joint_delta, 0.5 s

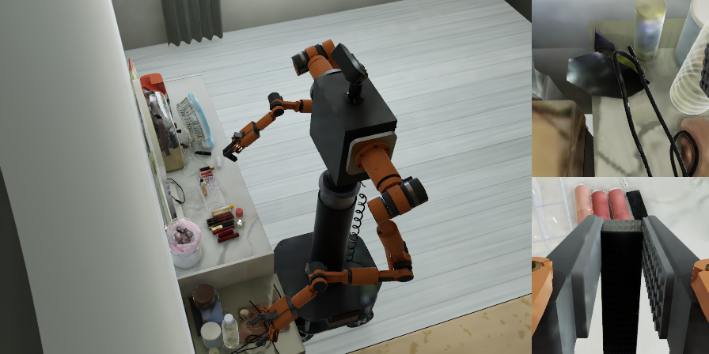R joints 72 -75 -77 -120 13 59 6, 351 -439 138, 70 -13 -70, -15 -99 4, 18. L joints -67 -89 105 -116 20 48 -19, 464 401 64, 73 3 -68, 1 -100 -3, 72. Torso joints 52. Base. Camera 651 1168 1839, -19 -63 -76, -96 29 0

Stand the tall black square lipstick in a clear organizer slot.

R507420467706369023552488
